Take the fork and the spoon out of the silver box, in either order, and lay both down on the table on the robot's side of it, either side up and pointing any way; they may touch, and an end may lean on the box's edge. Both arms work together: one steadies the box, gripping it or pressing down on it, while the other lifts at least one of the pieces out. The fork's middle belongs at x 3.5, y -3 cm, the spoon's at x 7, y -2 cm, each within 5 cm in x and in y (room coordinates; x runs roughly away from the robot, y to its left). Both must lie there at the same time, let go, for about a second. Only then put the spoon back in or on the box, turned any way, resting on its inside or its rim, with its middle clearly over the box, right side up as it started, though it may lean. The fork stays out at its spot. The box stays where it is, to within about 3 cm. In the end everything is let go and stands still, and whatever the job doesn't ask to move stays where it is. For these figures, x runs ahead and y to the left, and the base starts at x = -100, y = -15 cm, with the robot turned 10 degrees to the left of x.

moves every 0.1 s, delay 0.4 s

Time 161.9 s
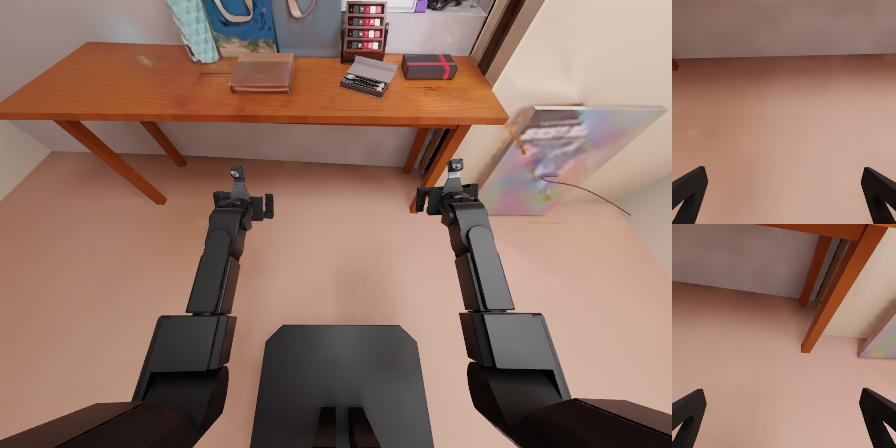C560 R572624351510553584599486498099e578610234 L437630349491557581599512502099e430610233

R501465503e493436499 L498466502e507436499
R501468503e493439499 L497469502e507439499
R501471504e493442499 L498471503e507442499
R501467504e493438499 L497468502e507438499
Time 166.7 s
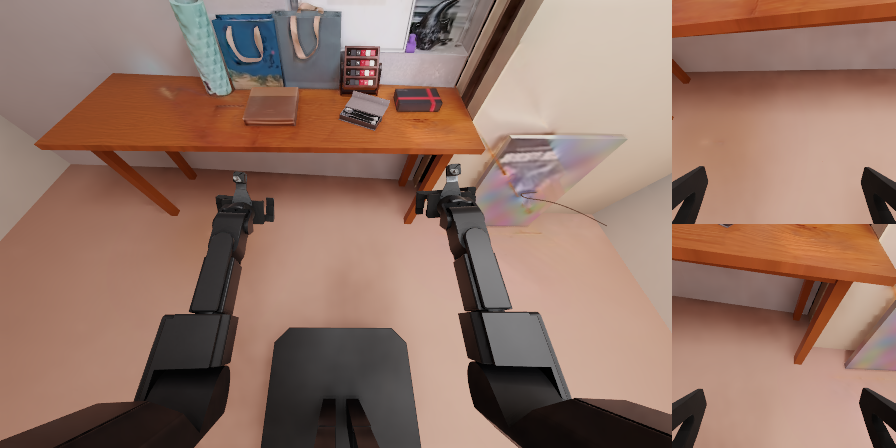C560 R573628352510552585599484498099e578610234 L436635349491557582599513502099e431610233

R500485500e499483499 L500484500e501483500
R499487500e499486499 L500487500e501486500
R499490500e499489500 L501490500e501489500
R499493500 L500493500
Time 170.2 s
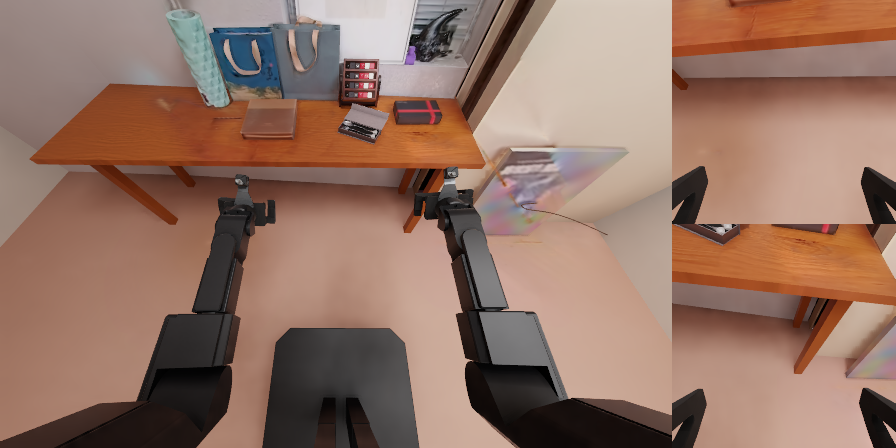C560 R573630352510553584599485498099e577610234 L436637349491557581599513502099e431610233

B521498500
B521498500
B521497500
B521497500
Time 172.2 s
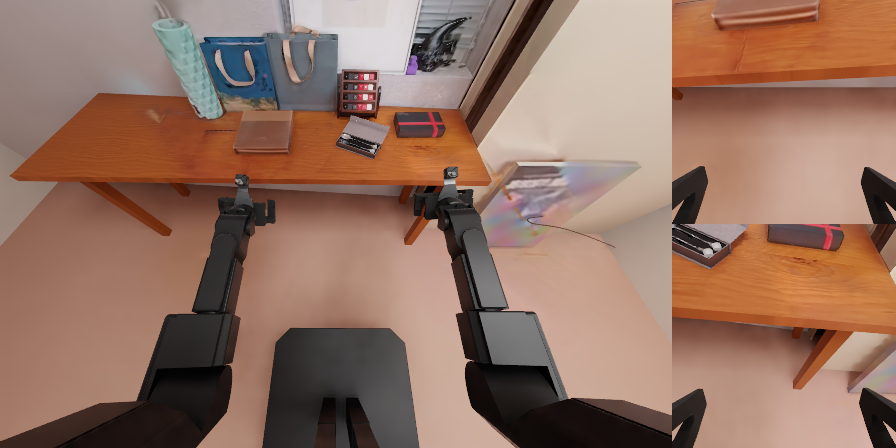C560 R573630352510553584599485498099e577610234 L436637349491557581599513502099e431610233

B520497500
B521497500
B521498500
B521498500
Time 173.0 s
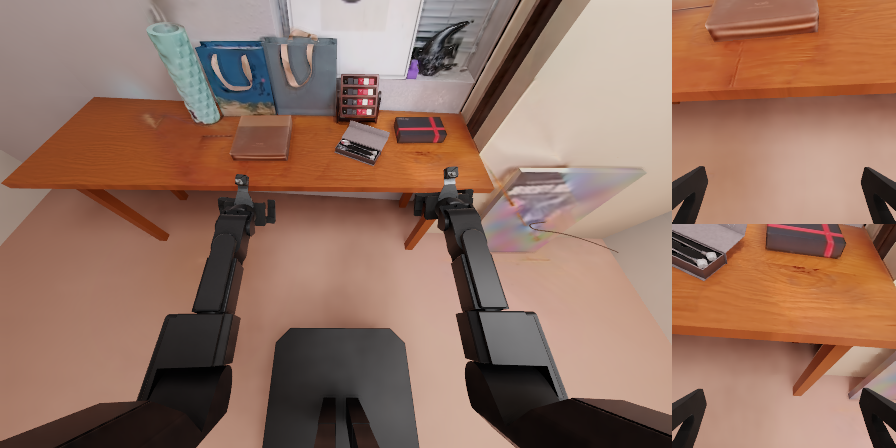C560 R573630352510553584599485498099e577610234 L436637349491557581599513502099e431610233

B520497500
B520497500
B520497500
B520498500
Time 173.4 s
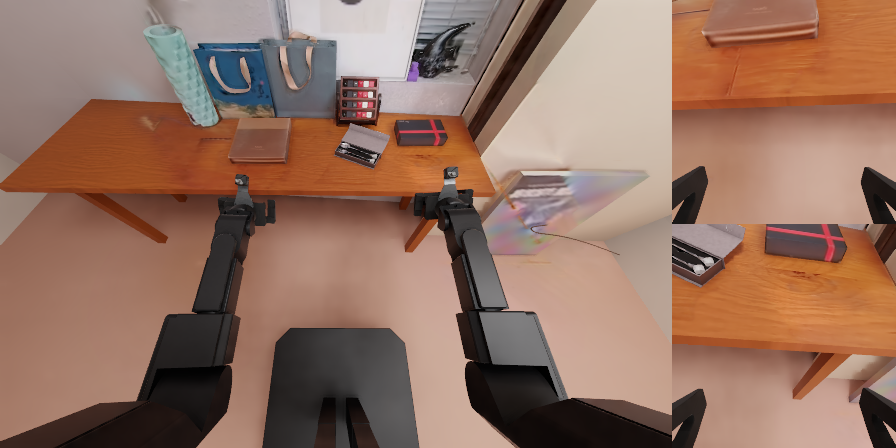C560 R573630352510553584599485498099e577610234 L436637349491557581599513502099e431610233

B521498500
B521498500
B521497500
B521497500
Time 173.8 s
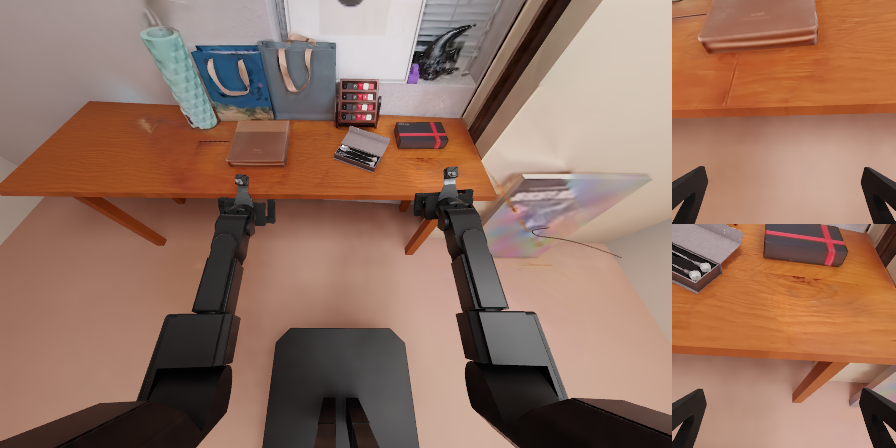C560 R573630352510553584599485498099e577610234 L436637349491557581599513502099e431610233

B520497500
B520497500
B520498500
B520498500
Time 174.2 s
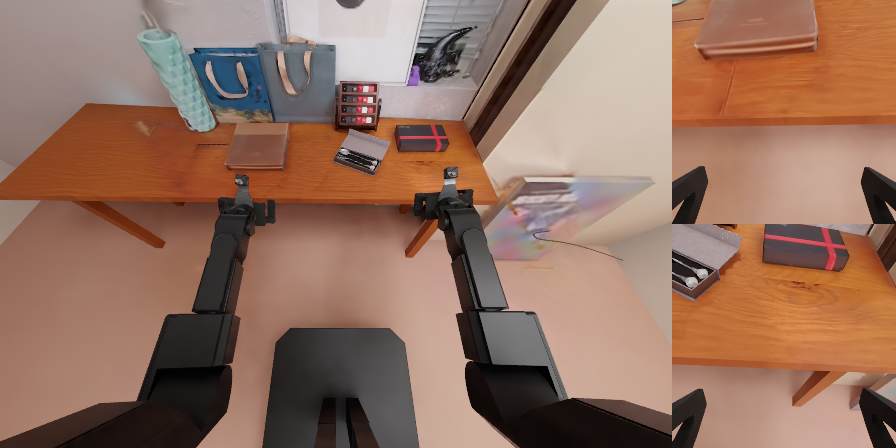C560 R573630352510553584599485498099e577610234 L436637349491557581599513502099e431610233

B520498500
B520497500
B520497500
B521497500
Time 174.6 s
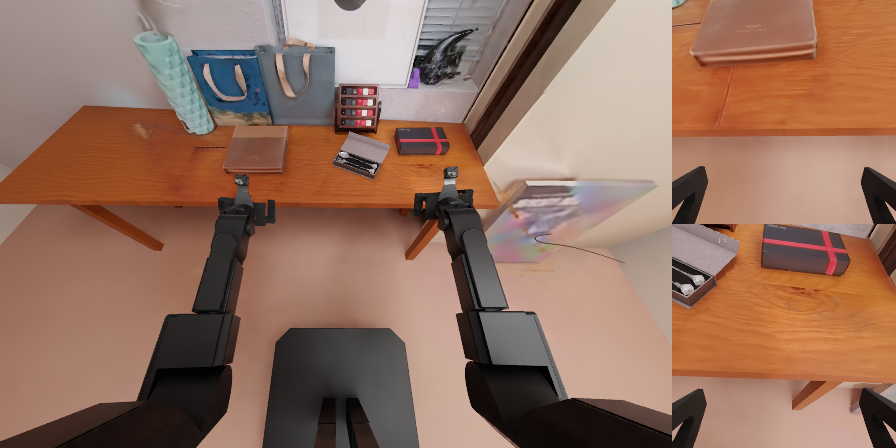C560 R573630352510553584599485498099e577610234 L436637349491557581599513502099e431610233

B521497500
B521497500
B521497500
B520498500
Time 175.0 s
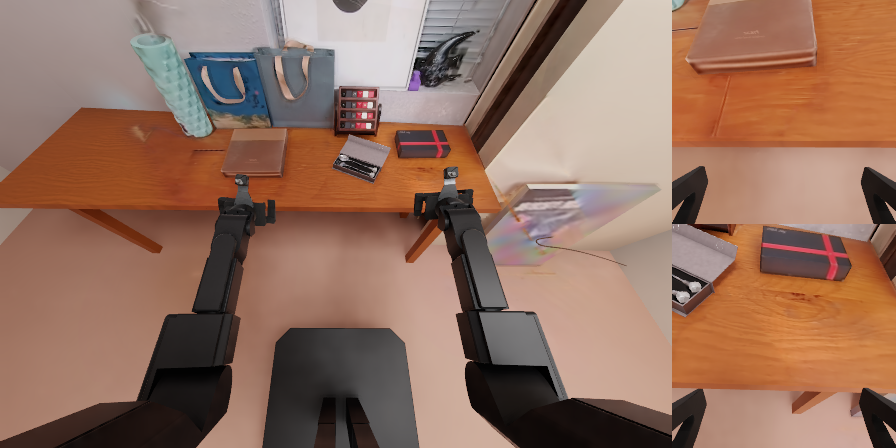C560 R573630352510553584599485498099e577610234 L436637349491557581599513502099e431610233

B520498500
B520498500
B520497500
B520497500
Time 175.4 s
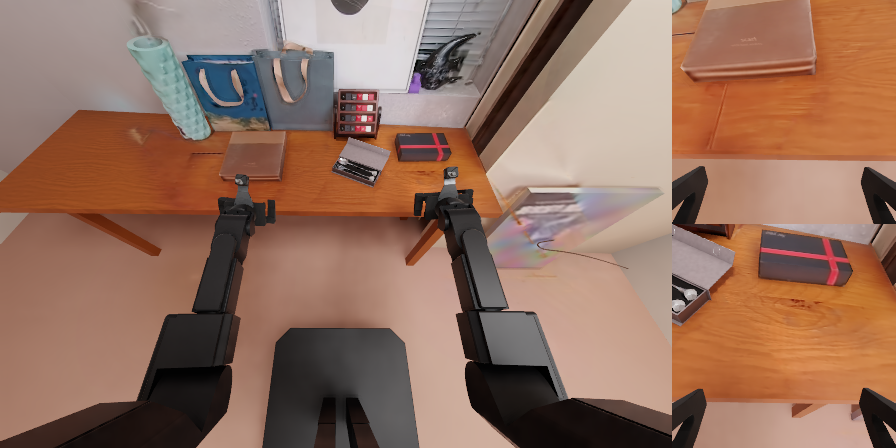C560 R573630352510553584599485498099e577610234 L436637349491557581599513502099e431610233

B521497500
B521497500
B521498500
B521498500
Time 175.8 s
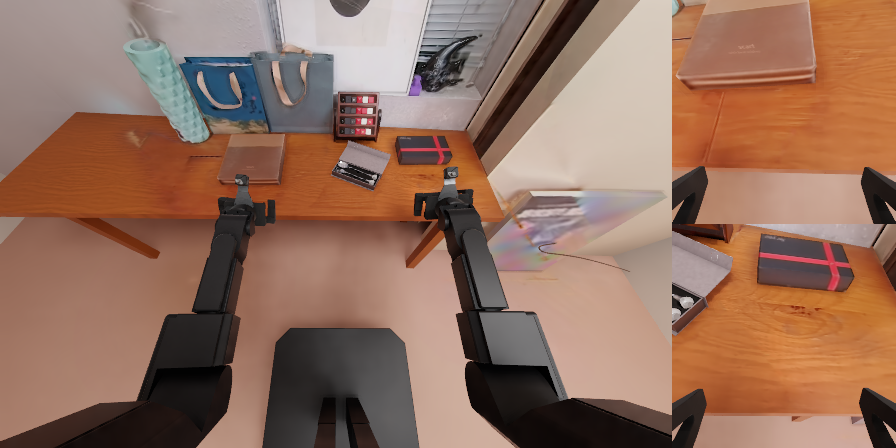C560 R573630352510553584599485498099e577610234 L436637349491557581599513502099e431610233

B520498500
B520497500
B520497500
B520497500
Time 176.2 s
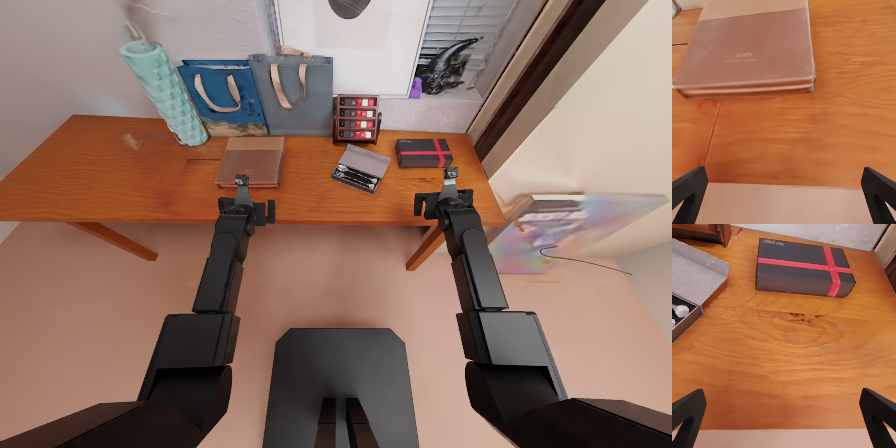C560 R573630352510553584599485498099e577610234 L436637349491557581599513502099e431610233

B520497500
B520497500
B520497500
B521498500
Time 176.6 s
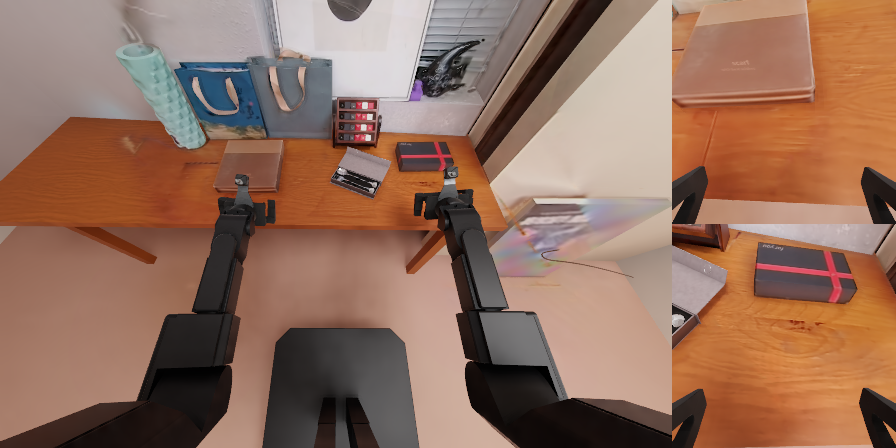C560 R573630352510553584599485498099e577610234 L436637349491557581599513502099e431610233

B521498500
B521498500
B521497500
B520497500
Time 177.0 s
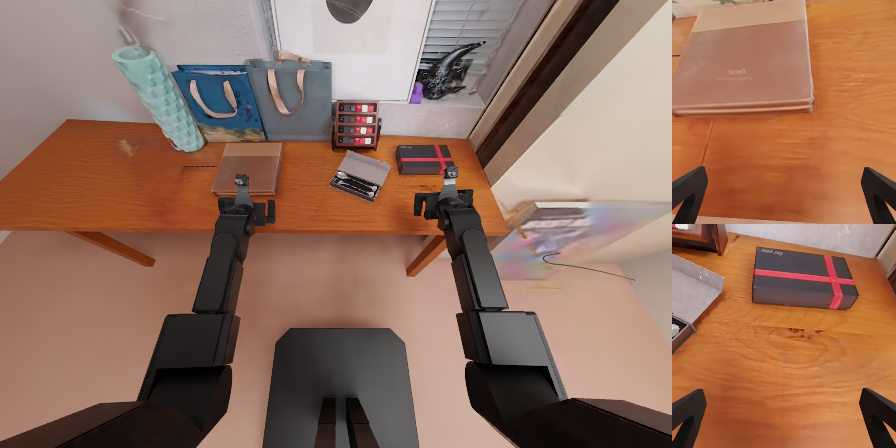C560 R573630352510553584599485498099e577610234 L436637349491557581599513502099e431610233

B520497500
B520497500
B520498500
B520498500
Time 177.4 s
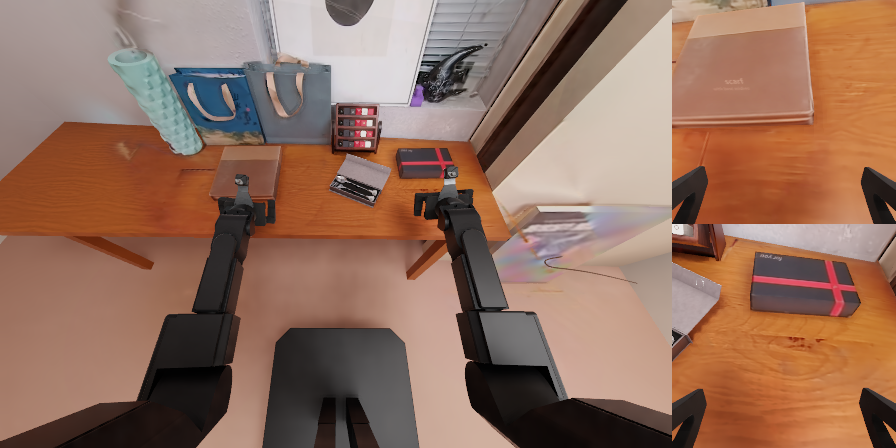C560 R573630352510553584599485498099e577610234 L436637349491557581599513502099e431610233

B521498500
B521497500
B521497500
B521497500
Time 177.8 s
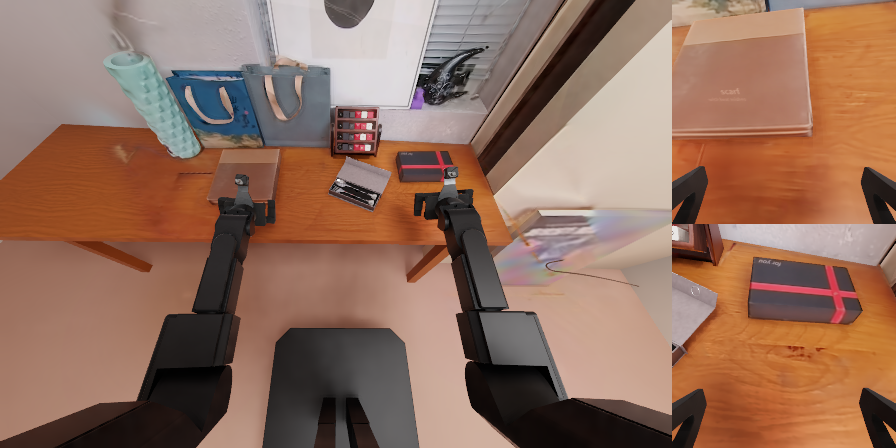C560 R573630352510553584599485498099e577610234 L436637349491557581599513502099e431610233

B520497500
B520497500
B520497500
B520498500
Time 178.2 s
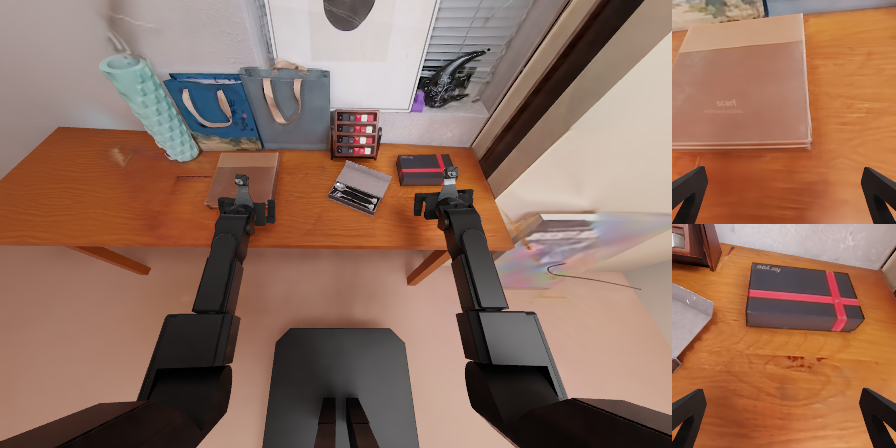C560 R573630352510553584599485498099e577610234 L436637349491557581599513502099e431610233

B520498500
B520498500
B520497500
B521497500
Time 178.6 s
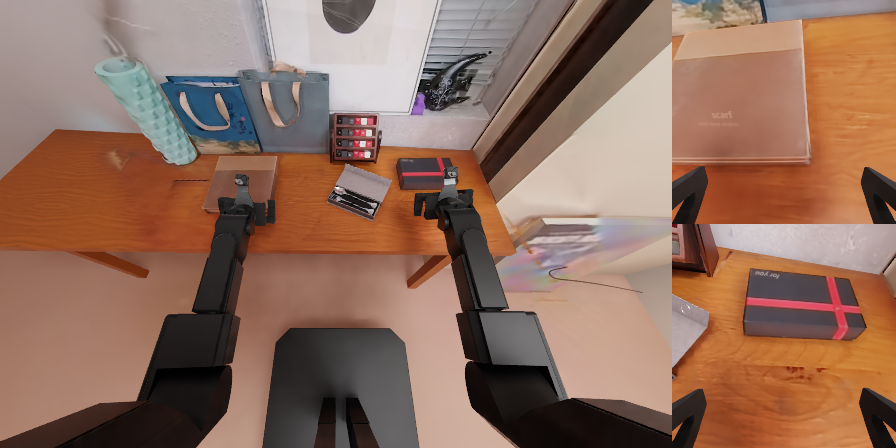C560 R573630352510553584599485498099e577610234 L436637349491557581599513502099e431610233

B521497500
B521497500
B521498500
B520498500
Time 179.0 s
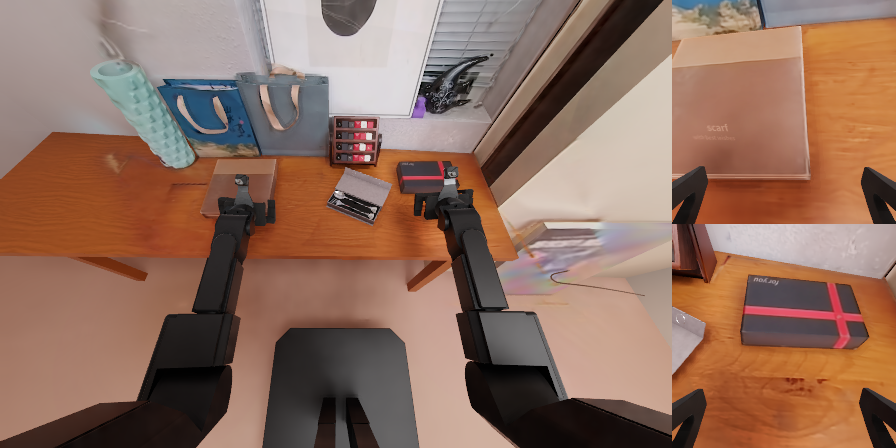C560 R573630352510553584599485498099e577610234 L436637349491557581599513502099e431610233

B520498500
B520497500
B520497500
B520497500
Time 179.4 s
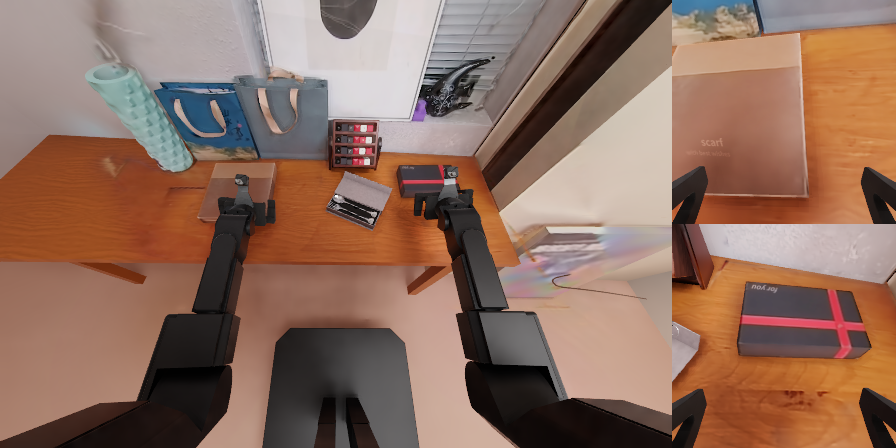C560 R573630352510553584599485498099e577610234 L436637349491557581599513502099e431610233

B520497500
B521497500
B521498500
B521498500
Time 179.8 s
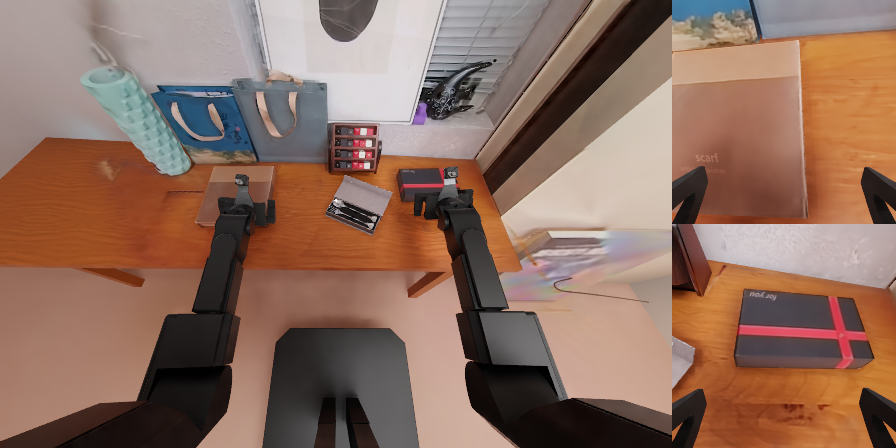C560 R573630352510553584599485498099e577610234 L436637349491557581599513502099e431610233

B521498500
B520497500
B520497500
B520497500
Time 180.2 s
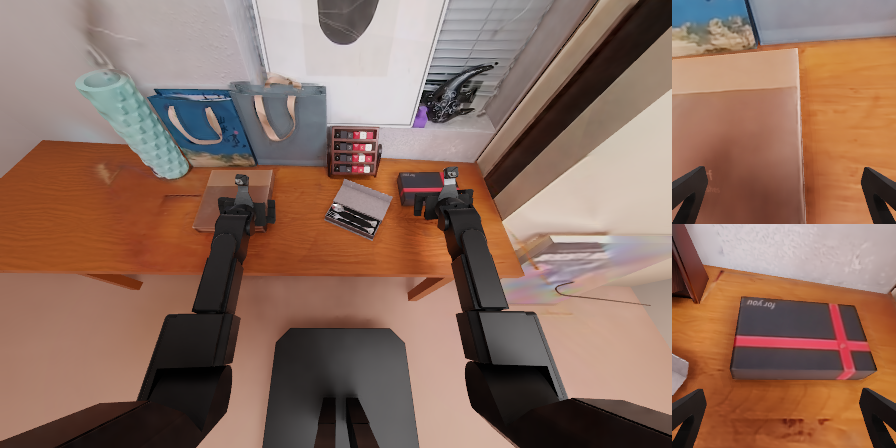C560 R573630352510553584599485498099e577610234 L436637349491557581599513502099e431610233

B515498500
B510498500
B506499500
hold
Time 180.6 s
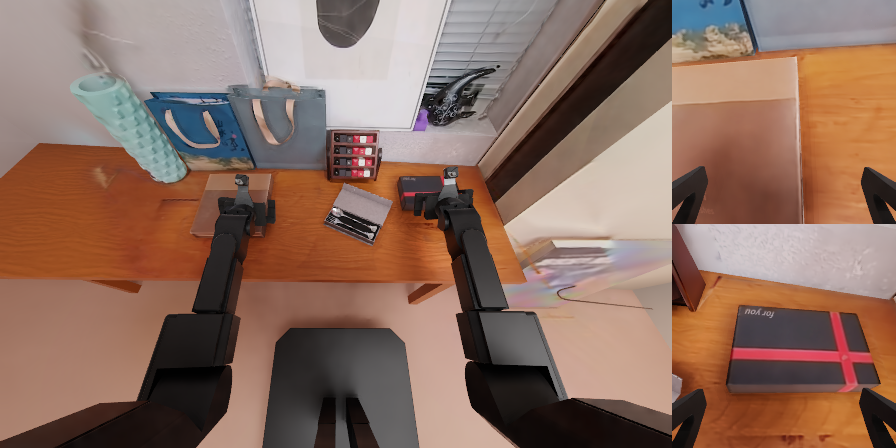C560 R573630352510553584599485498099e577610234 L436637349491557581599513502099e431610233

hold
hold
hold
R494502499497497499460 L504501499500504499460
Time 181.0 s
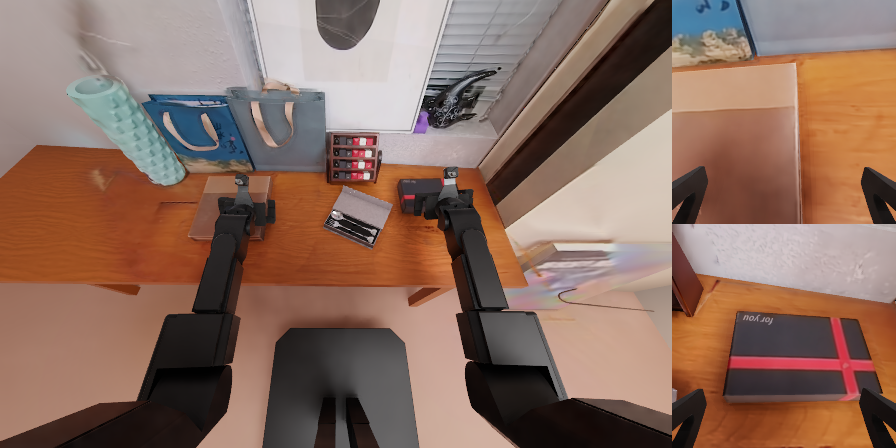C560 R573630352510553584599485498099e577610234 L436637349491557581599513502099e431610233

R487504498494494497460 L507501499500509498460
R478506497491490495460 L507502497501514499460
R473505498489488494460 L506503496501517499460
R474503500489487493469 L509507494499518499460
R476503501489487493486 L509511494499518499468
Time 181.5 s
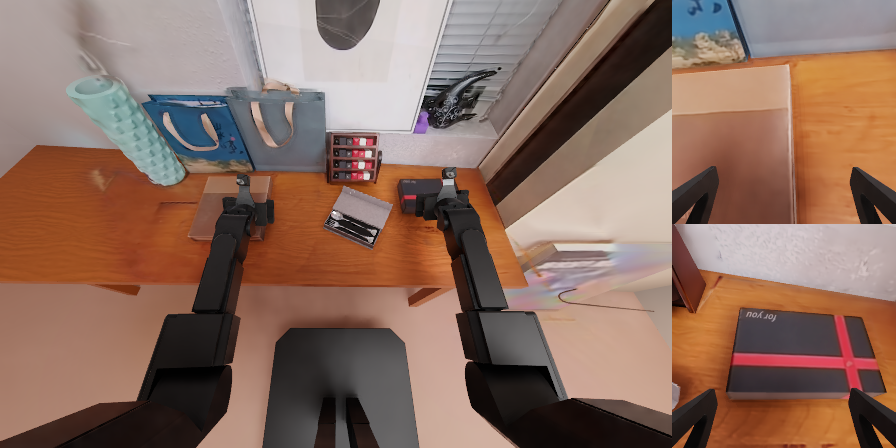C560 R569633351507557582599484502064e577610235 L440637350498557582599509496064e429609233

R476506500488487493500 L510511494499518498488
R476509499488488494500 L508510496499518499500
R476512498487488494500 L508507498499518499500
R475514497486487494500 L507508498499518498500
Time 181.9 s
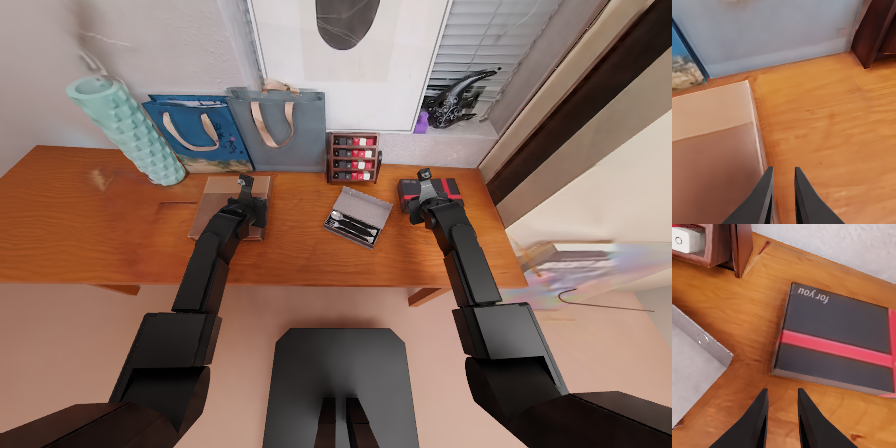C560 R558636349498569572596480521018e578609238 L445636349519553582596507473007e422607234

R473513498486487494500 L507508498499518498500
R473512498486488494500 L506510497499518499500
R472513497486488494500 L507509497499518498500
R467513497486487495500 L506511497498517499500
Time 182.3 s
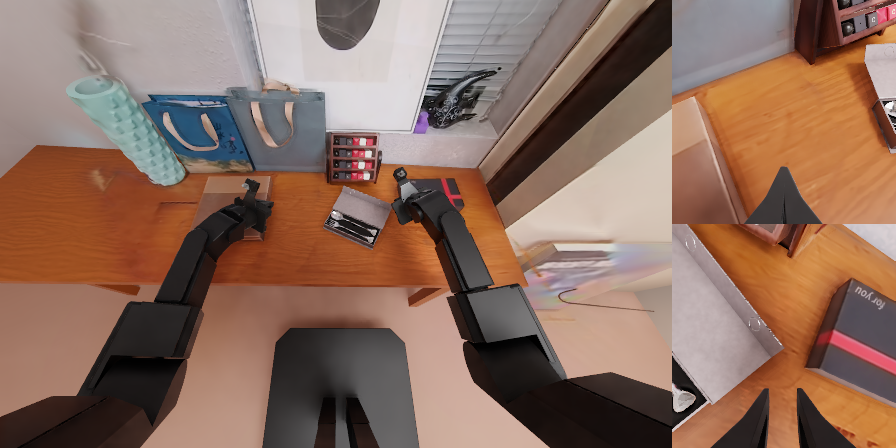C560 R547639347492581558588478543017e579607246 L452637348544551574585504447000e413603238

R465513497486487496500 L505511498499517500500
R468513497486488495500 L505511498499518500500
R470514496485488494500 L505510498498517499500
R471513496486488495500 L503510499498515499500
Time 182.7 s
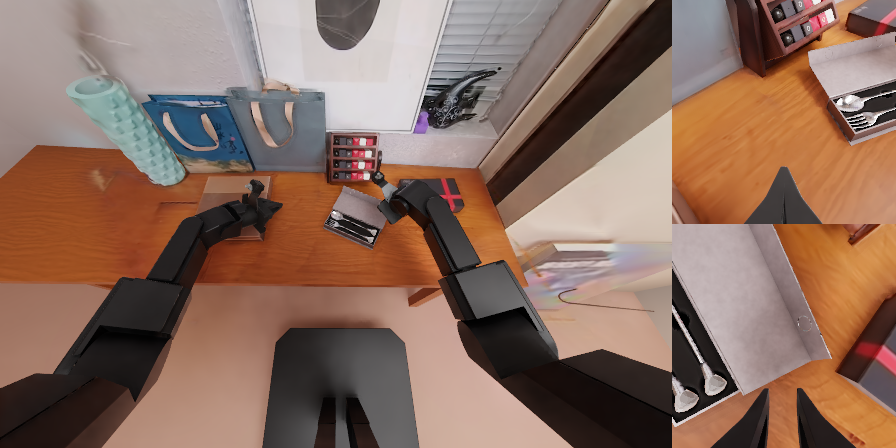C560 R537643346492591540576480562017e577604257 L459637346566546559566501425000e407597247

R480509498491492497500 L499510498498509501500
R486508497492495497500 L497510498498507502500
R488509496492495497500 L499508496499508500500
R484507498493494498500 L499507499498508500500
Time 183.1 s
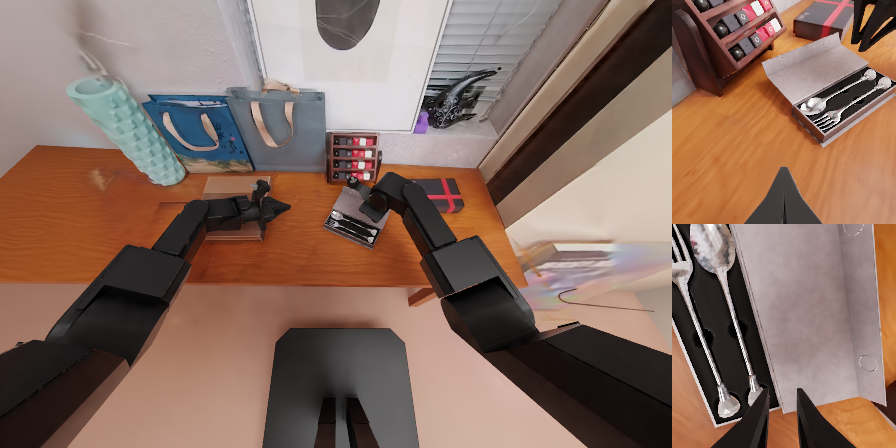C560 R525647344494598521561488578017e570601267 L465638345582542540543501410000e405591260

R485504498494495499500 L497505500499506501500
R490504498495497499500 L498506499499504501500
R493504498495497498500e498490513 L499507497498504501500
R492504498495497498500e498489514 L500506497498504501500
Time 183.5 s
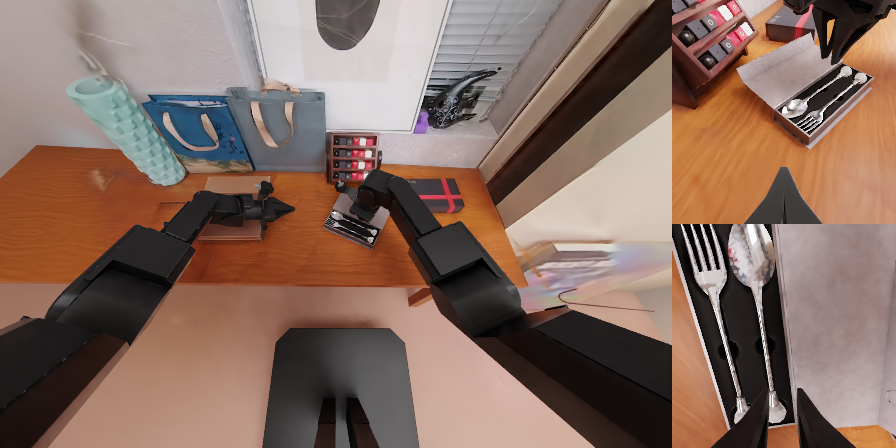C560 R519650343496599510554493584017e566598274 L467639344587540528531501405000e406587268

R496503500496496497500 L501504500499504500500
R496504499496498498500 L503504499499504500500
R494503498497498499500 L503505499499503501500
R494501498 L504504498
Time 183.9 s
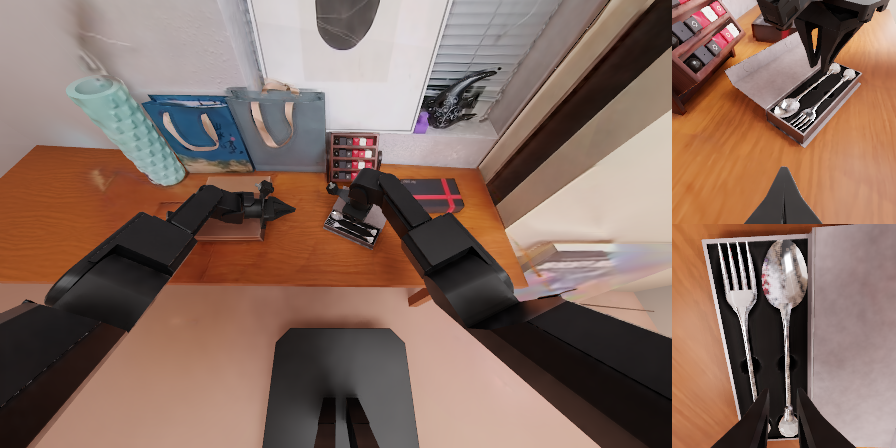C560 R514651342497600504548498587017e563596278 L467640344589540522524501403000e406583273

R498500500 L504504498
L503503499
L503503498
L502502499
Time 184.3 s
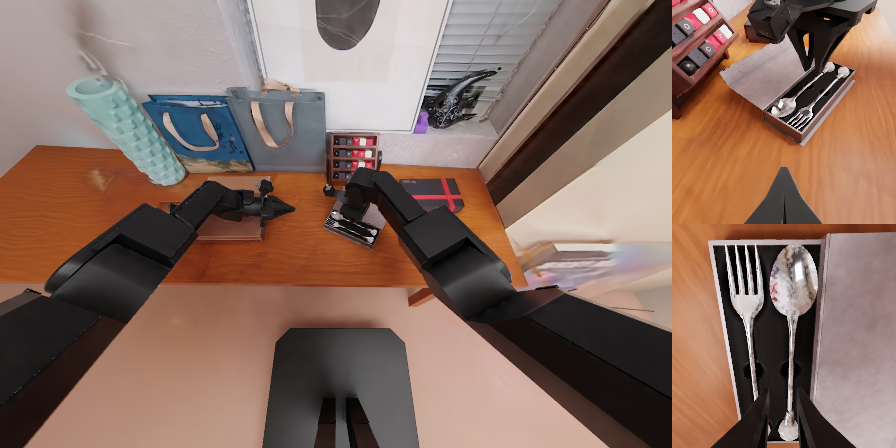C560 R513652342499600501545500589017e562593281 L467640344590540518519501402000e407581277

hold
R498499500
R498499499
hold
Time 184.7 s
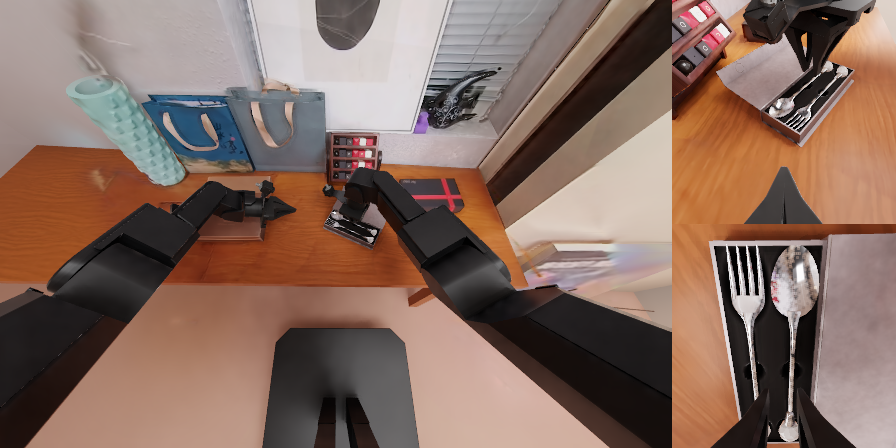C560 R513653342499600500546500589017e562593281 L468641344590540517519501402000e407581277

hold
hold
R499502494
R498504488
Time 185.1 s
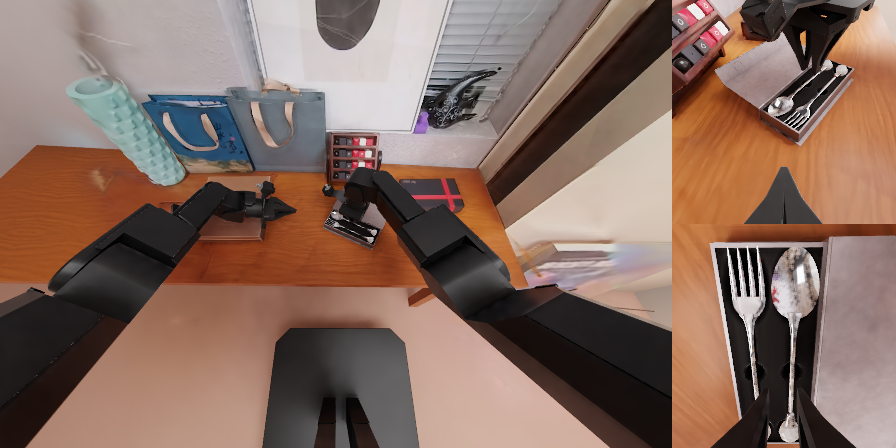C560 R513653342499600500545500589017e561593281 L468641344590540517519501402000e407581277

R497505487
R499506487
R501506493
R502505497e506497502
R503508497e507497503
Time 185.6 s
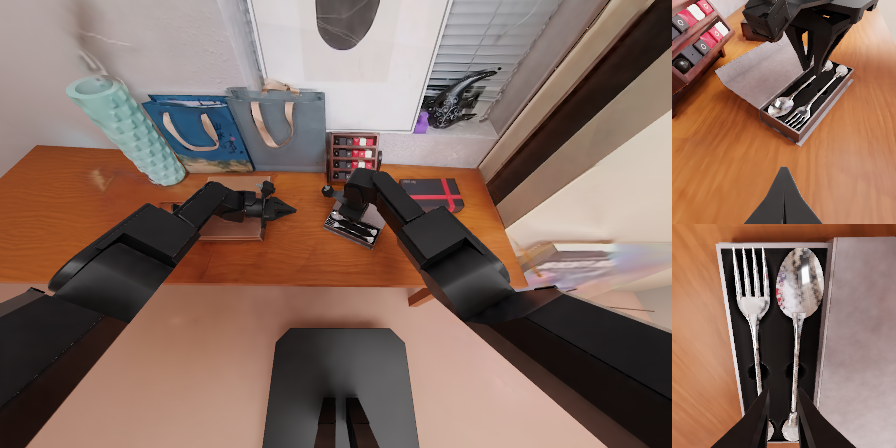C560 R512653341499600500545500589017e561594281 L468641344590540517518501402000e407581277

R506509497
R512509499500502497500
R513509499499502497500
R511507499
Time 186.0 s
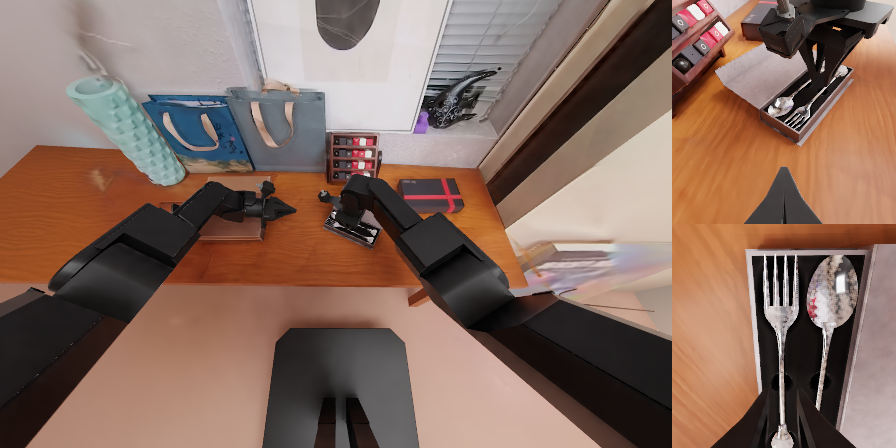C560 R509655337497600500545502589017e561595279 L468641344590540517518501402000e407581277

R510505499
R509503500
R509503500
R509503500
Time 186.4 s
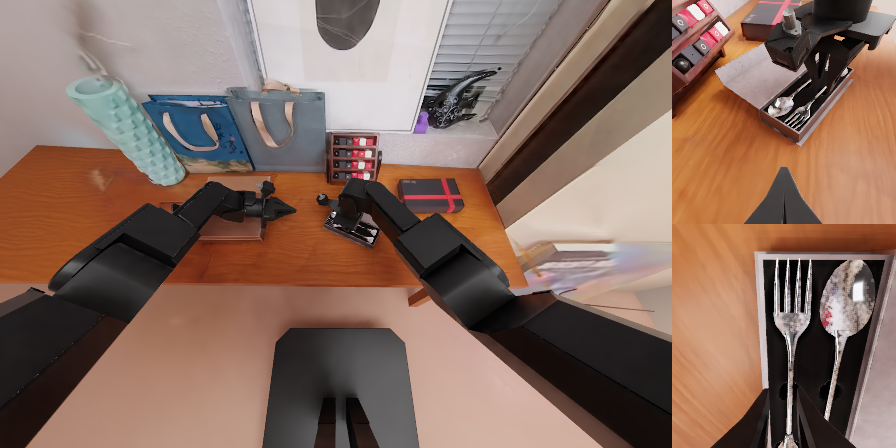C560 R508657337497600499545502589017e561595279 L468641344590540517518501402000e407581277

R509503500
R508503500
R505502500
R502500500
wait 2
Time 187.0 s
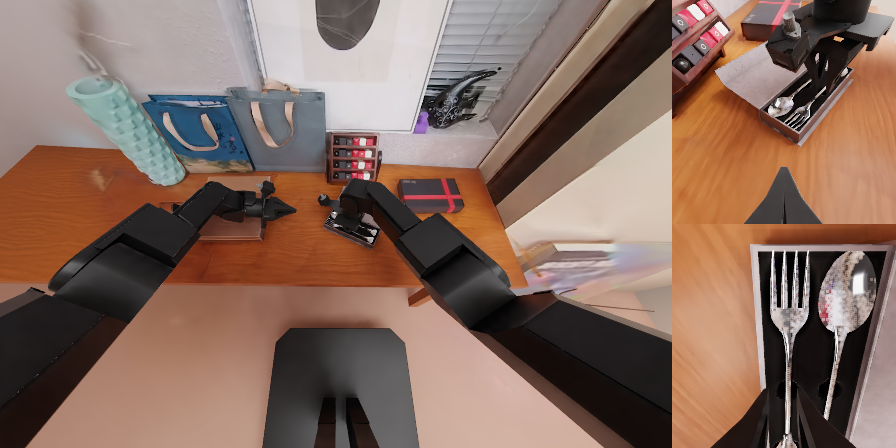C560 R510657337498600499545502589017e562595279 L468641344590540517518501402000e407581277

R501501500
R502503501
R502503500
R502502500
hold
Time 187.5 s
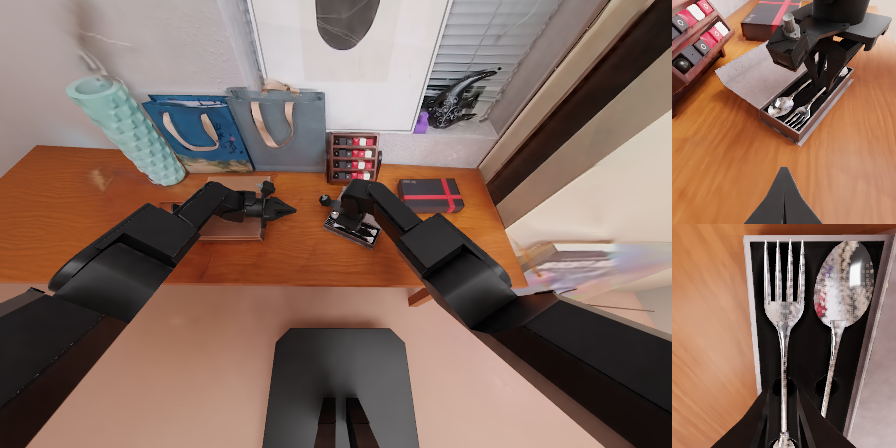C560 R511658337498600500545501589017e562595279 L468641344590540517518501402000e407581277

hold
R500502500
R500505500
R500506499
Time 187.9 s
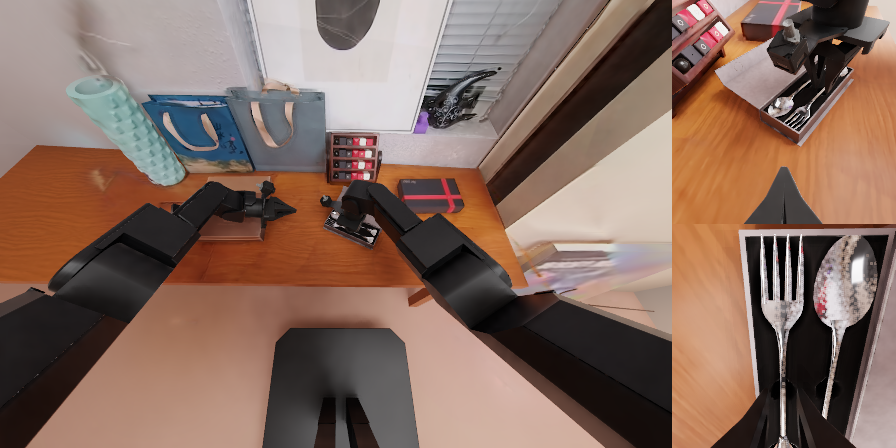C560 R511659337498600499546502589017e562595279 L468641344590540517518501402000e407581277

R500505500
R499505501
R498504501
R499504499e501495505
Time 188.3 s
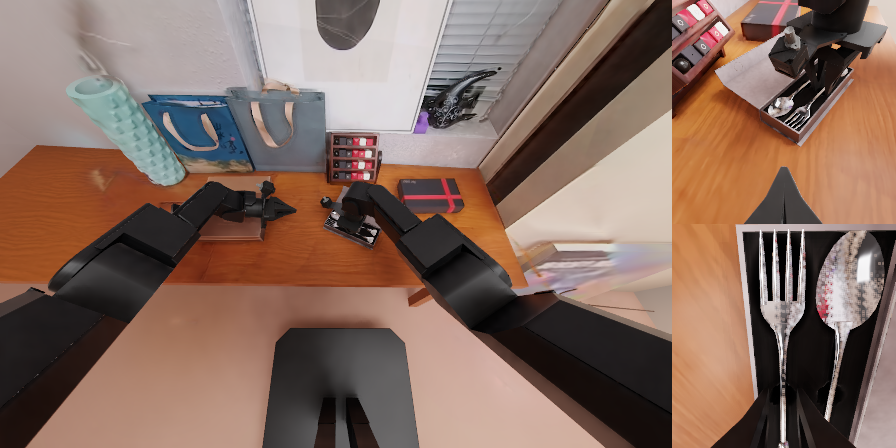C560 R511661337498600499546501589017e562595279 L468641344590540517518501402000e407581277

R499504497e501496504
R500504496
R501502498
R501502498
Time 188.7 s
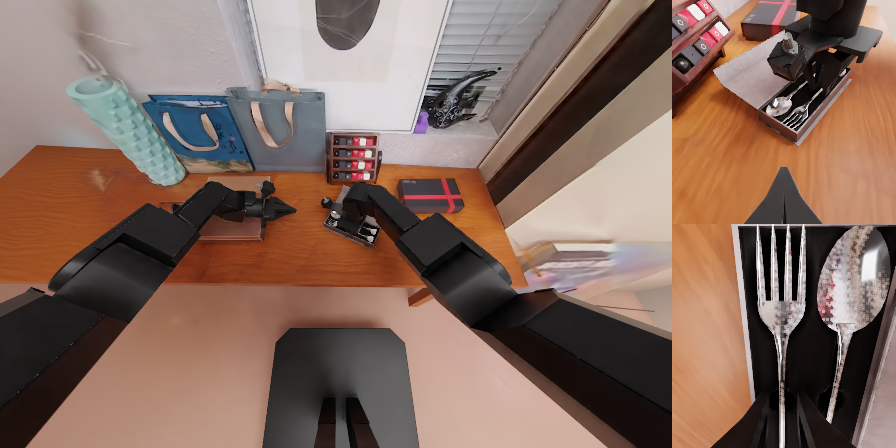C560 R511662338498600500545501589017e562594280 L468641344590540517518501402000e407581277

R501502498
R501502498
R501502498
R501502498
R501502498
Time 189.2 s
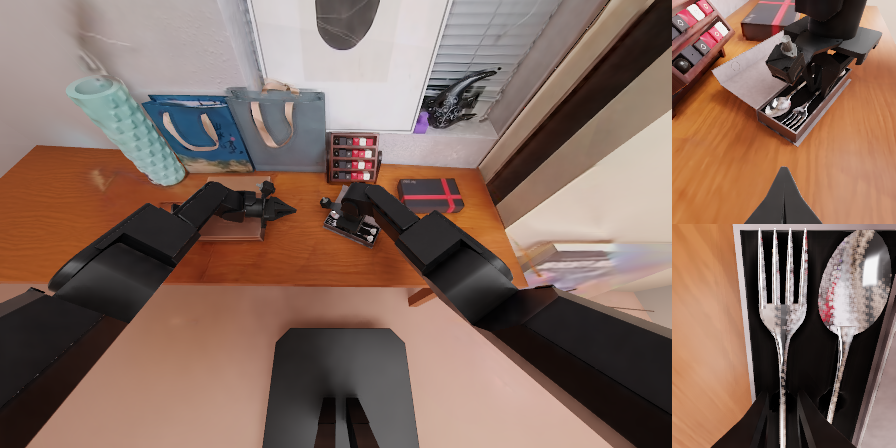C560 R511662338499600500545500589017e562593281 L468641344590540517518501402000e407581277

R501502498
R501502498
R501502498
R501502498500500500482
R501502498500500500482
R501502497499500499494
R501502497
R501502497
